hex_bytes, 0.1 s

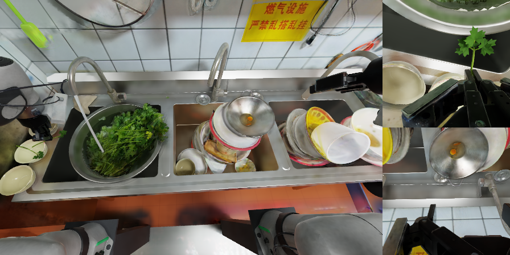R 384 303 302, -5 86 51, -100 -1 -7, 88. L -573 584 277, -26 95 -16, 37 -5 -93, 5. Camera 937, 3 87 50, 100 -3 0

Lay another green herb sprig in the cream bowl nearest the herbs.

8008008008008008000007FB7FB800800800800F39
